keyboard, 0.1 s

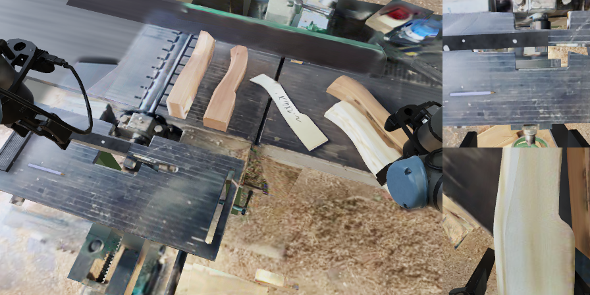R 423 711 295, 1 100 0, 90 -1 43, 78. L -346 535 298, 0 100 0, 95 0 -31, 87. Camera 738, 0 89 46, 100 0 0

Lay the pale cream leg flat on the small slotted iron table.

R> a4 s2 e1 x1
